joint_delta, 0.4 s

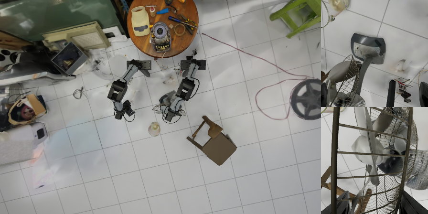R joints 155 137 83 -28 0 69, -396 -45 -94, -12 6 -99, 99 -6 -13, 52. L joints 158 139 78 -30 -18 36, -380 326 -117, -10 -29 -95, 83 50 -24, 98. Camera -254 -6 1320, -8 4 -100, 0 -100 -4

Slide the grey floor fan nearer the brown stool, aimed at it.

R537483462499458368496 L500500500499500500500
